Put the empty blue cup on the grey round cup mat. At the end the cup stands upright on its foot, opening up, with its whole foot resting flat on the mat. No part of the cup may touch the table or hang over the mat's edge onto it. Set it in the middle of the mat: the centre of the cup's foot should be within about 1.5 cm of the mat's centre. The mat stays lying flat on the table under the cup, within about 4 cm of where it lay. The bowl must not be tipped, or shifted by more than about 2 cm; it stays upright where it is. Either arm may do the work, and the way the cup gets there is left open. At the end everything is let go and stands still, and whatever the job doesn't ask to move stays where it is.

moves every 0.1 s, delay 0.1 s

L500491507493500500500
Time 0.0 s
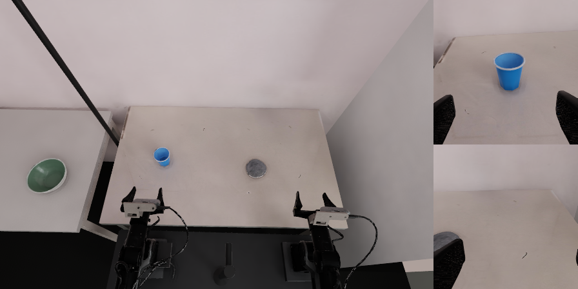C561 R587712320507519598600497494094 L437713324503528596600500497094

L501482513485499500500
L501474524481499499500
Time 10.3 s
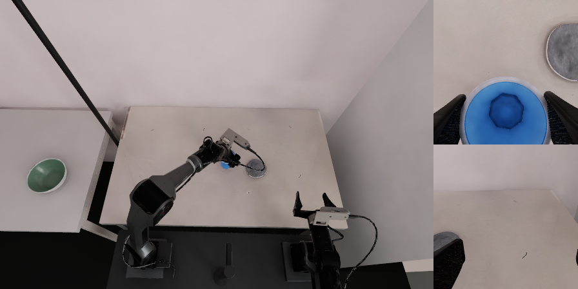C561 R587712320507519598600497494094 L516726365530589535576500435071

L541475502504507495500
L545474503505508495500
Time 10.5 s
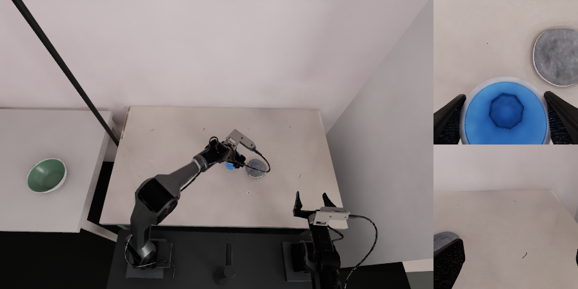C561 R587712320507519598600497494094 L521727365530589533574500433071

L539473501505507495500
L535474501505506495500
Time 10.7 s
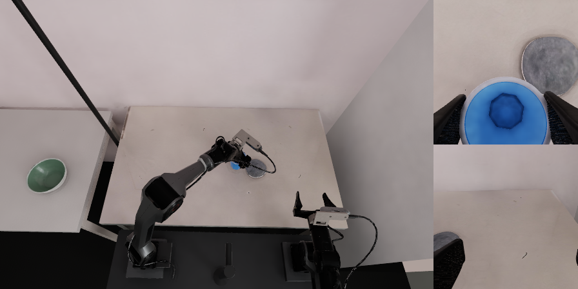C561 R587712320507519598600497494094 L526727365532589532572500430071

L530475502505505495500
L528474502505504494500
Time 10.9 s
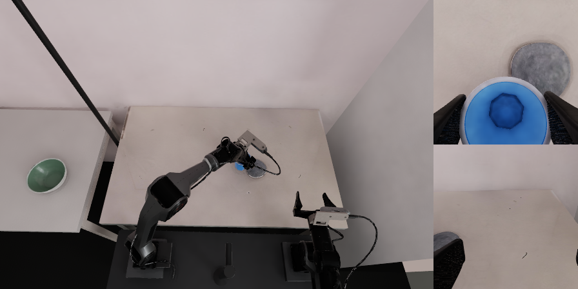C561 R587712320507519598600497494094 L531729364532589531569500428071

L525473502505504494500
L522471502505503494500
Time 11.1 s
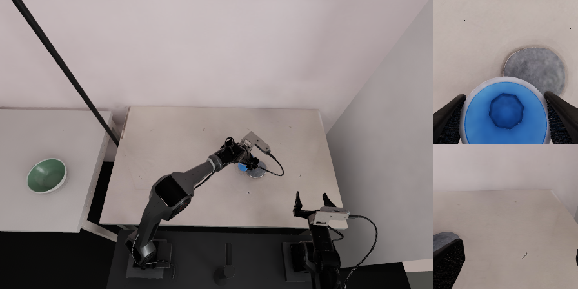C561 R587712320507519598600497494094 L533730364533589530568500427071

L519470502505502494500
L518469502505502494500
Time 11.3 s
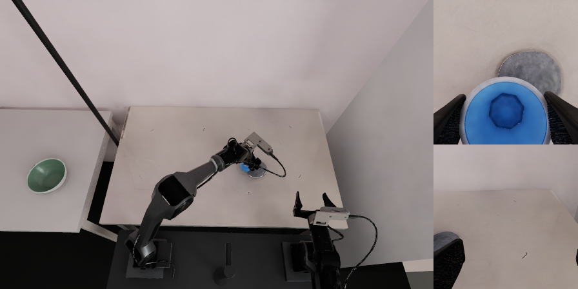C561 R587712320507519598600497494094 L536731364533590530567500426071

L517468503505502494500
L517468503505502494500
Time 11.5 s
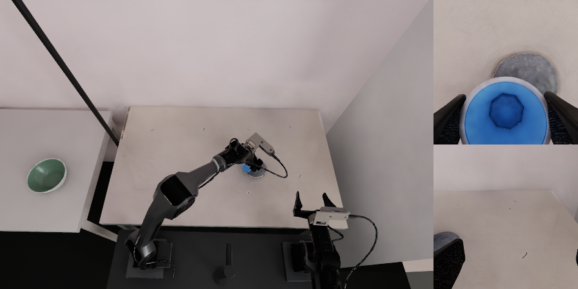C561 R587712320507519598600497494094 L538731364533590529566500425071

L516467503505502494500
L514467503505501494500
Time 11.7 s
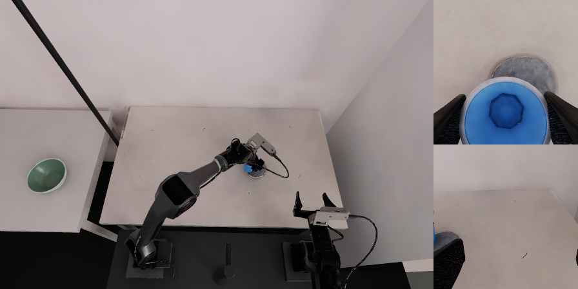C561 R587712320507519598600497494094 L539732364534590529566500425071

L511466503505501494500
L509465503505501493500
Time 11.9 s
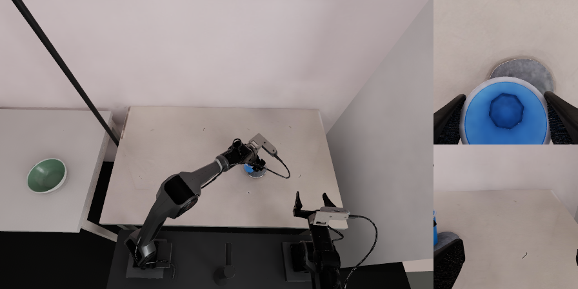C561 R587712320507519598600497494094 L540732364534590529565500424071

L508464503506501493500
L508464503506500493500
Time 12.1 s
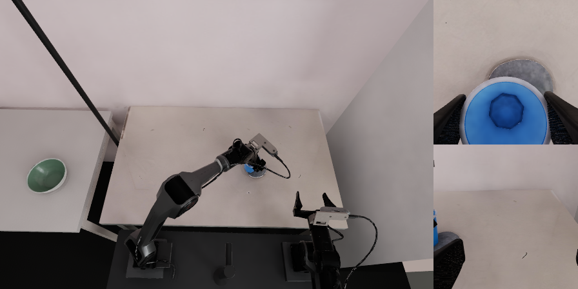C561 R587712320507519598600497494094 L540732364534590528565500424071

L507464503505500493500
L507467503505500494500
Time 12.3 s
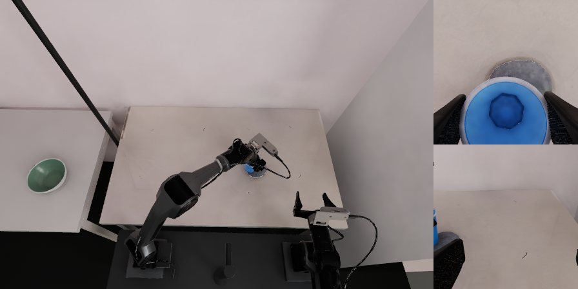C561 R587712320507519598600497494094 L540731364534589529565500424071

L506475503504500495500
L503486501502500497500
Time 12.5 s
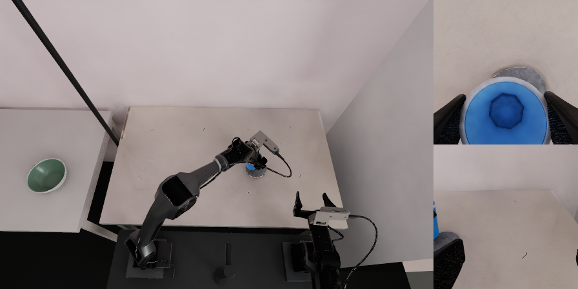C561 R587712320507519598600497494094 L541726364537587531565500424071

L501496500
hold
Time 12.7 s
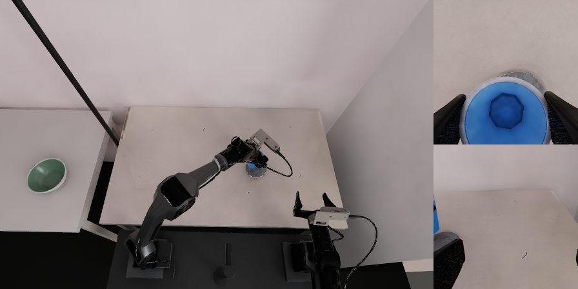C561 R587712320507519598600497494094 L542723364539586532565499424071

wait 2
L506505499
L511509496
L511509497
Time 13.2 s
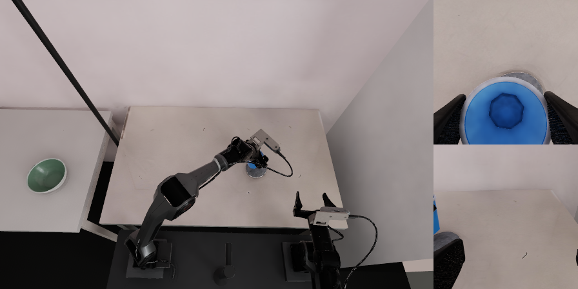C561 R587712320507519598600497494094 L543724363539586532564499424071

L509513498
L506514500
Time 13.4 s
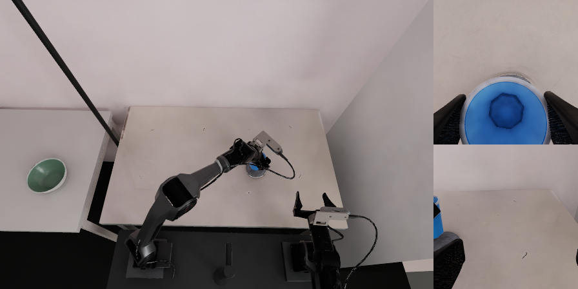C561 R587712320507519598600497494094 L545725362540586531564498423071

L505514502
L503513501
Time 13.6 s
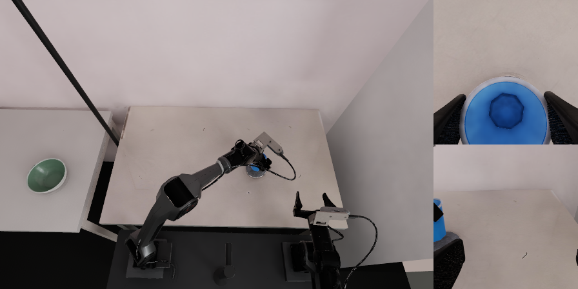C561 R587712320507519598600497494094 L546726362540586532564498423071

L501513501
L500513501
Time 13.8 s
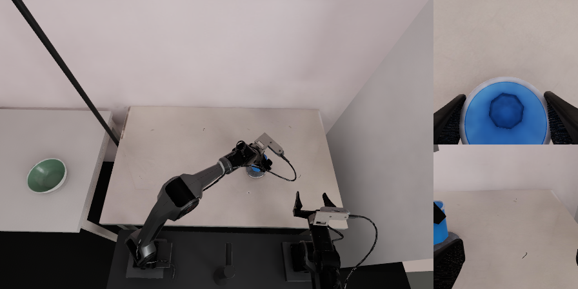C561 R587712320507519598600497494094 L547727362540586532564498424071

L499516501
L497517501
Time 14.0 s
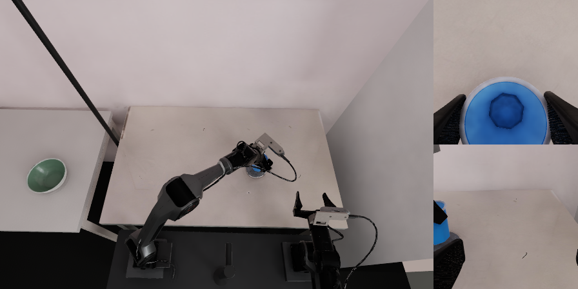C561 R587712320507519598600497494094 L547727362541586532564498424071

L497517500
L497514500
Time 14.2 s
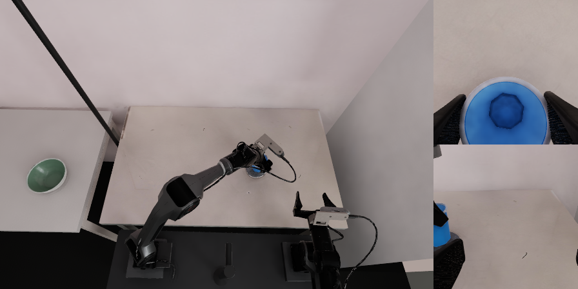C561 R587712320507519598600497494094 L547729362540586532565498424071

L497511501
L497509501
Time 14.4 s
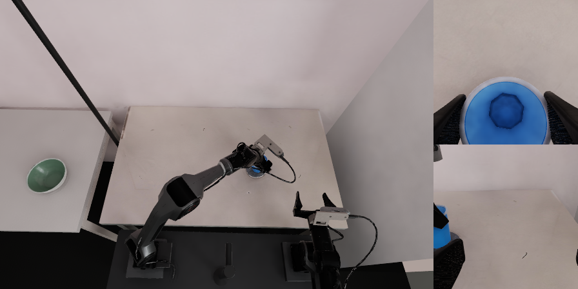C561 R587712320507519598600497494094 L547730362540586532565498424071

L497509501
L497509501
L497509501
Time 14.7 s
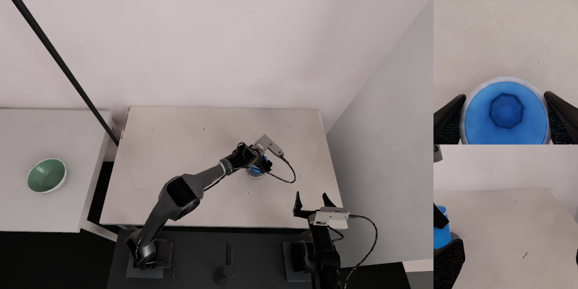C561 R587712320507519598600497494094 L547730362540586532565498424071

L497507500
L498505500
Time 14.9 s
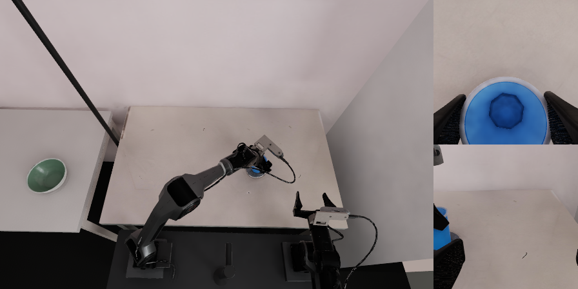C561 R587712320507519598600497494094 L547731362540586532565499424071

L499502500
hold
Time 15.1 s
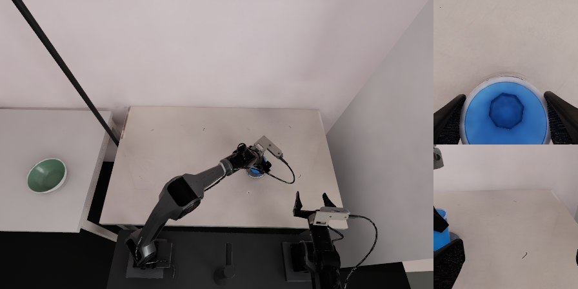C561 R587712320507519598600497494094 L546732362539586532565499424071

hold
hold
L500500500500500500523
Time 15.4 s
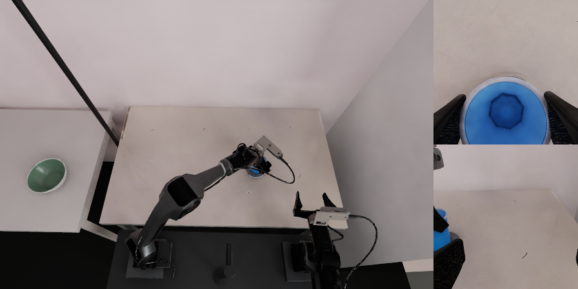C561 R587712320507519598600497494094 L546732362539586532565499424071

L500500500500500500523
L500500500500500500514
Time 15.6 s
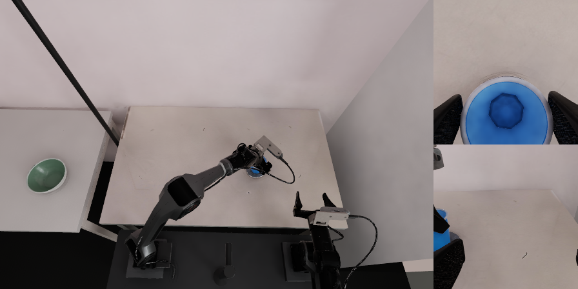C561 R587712320507519598600497494094 L546732362539586532565499424085

hold
hold
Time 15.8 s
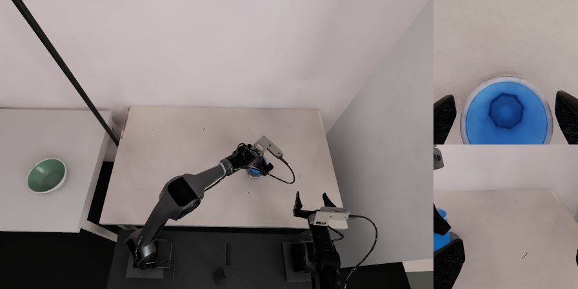C561 R587712320507519598600497494094 L546732362539586532565499424092

hold
L491480492
L482460484
L479441481
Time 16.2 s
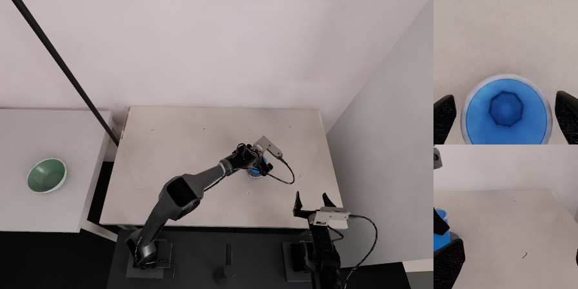C561 R587712320507519598600497494094 L544729361539586532565499424092

L479430482
L486452488
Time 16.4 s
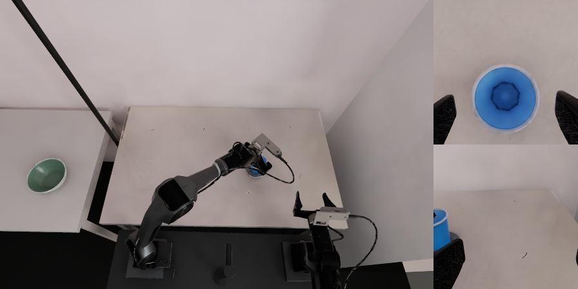C561 R587712320507519598600497494094 L542718358540586532565499424092

L492474494
L496492498
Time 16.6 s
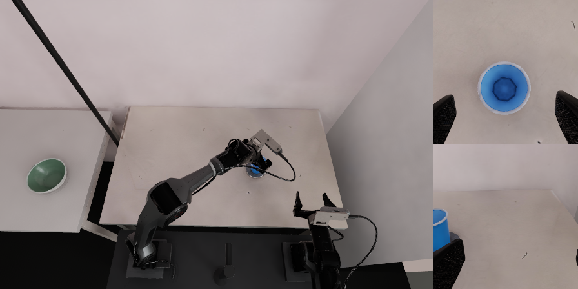C561 R587712320507519598600497494094 L540711357540585533565499424092

L497498499
L498498500
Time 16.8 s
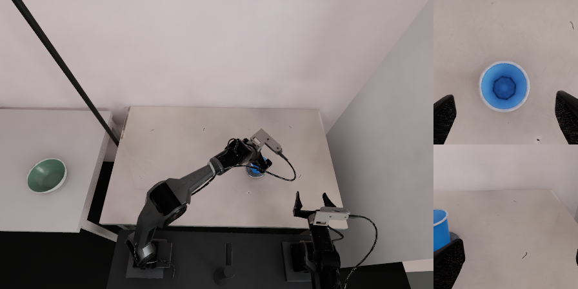C561 R587712320507519598600497494094 L540711357540586532565499424092

L498498500
L499498501
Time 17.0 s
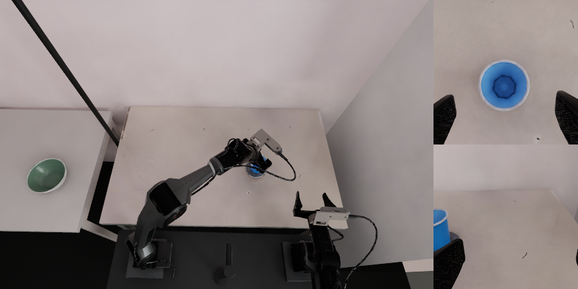C561 R587712320507519598600497494094 L540711356539586532565499424092

hold
hold
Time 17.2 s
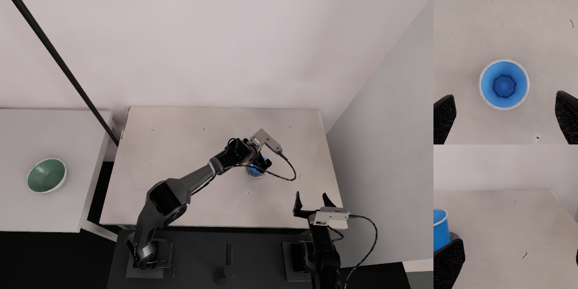C561 R587712320507519598600497494094 L540711356539586532565499424092

hold
hold
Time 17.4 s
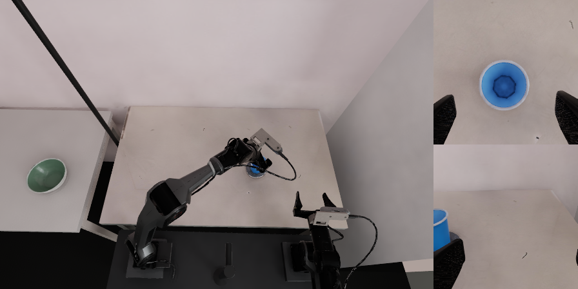C561 R587712320507519598600497494094 L540711356539586532565499424092

hold
hold
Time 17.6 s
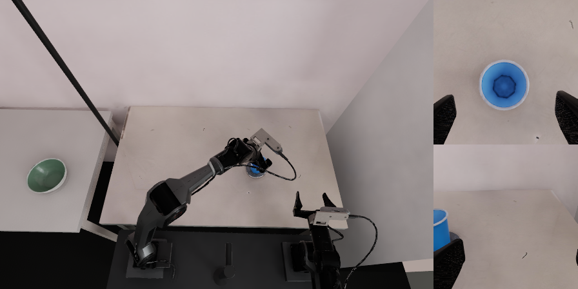C561 R587712320507519598600497494094 L540711356539586532565499424092

hold
hold
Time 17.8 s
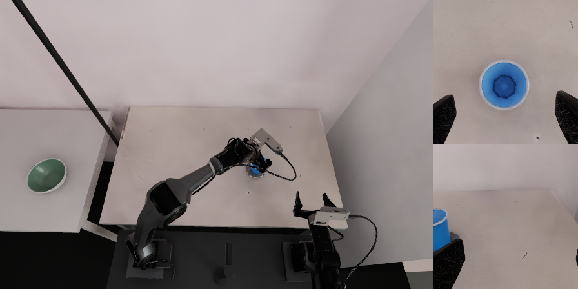C561 R587712320507519598600497494094 L540711356539586532565499424092

hold
hold
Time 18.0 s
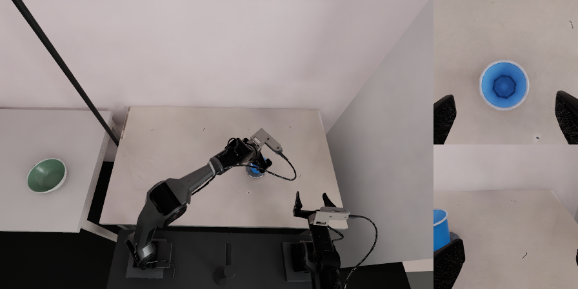C561 R587712320507519598600497494094 L540711356539586532565499424092

hold
hold
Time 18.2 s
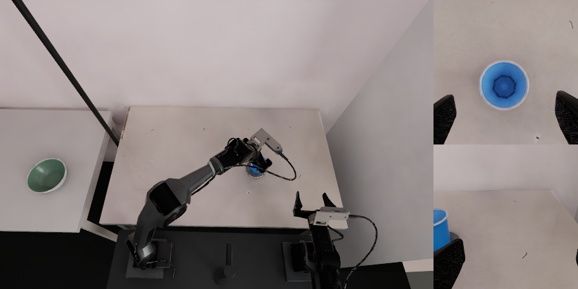C561 R587712320507519598600497494094 L540711356539586532565499424092

hold
hold
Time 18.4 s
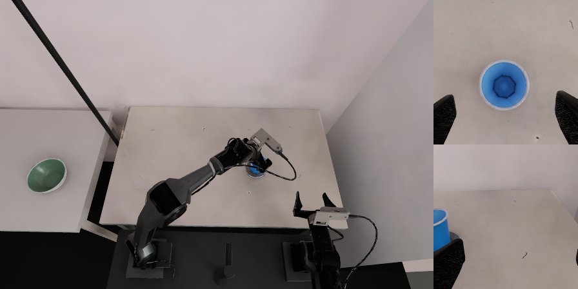C561 R587712320507519598600497494094 L540711356539586532565499424092

done
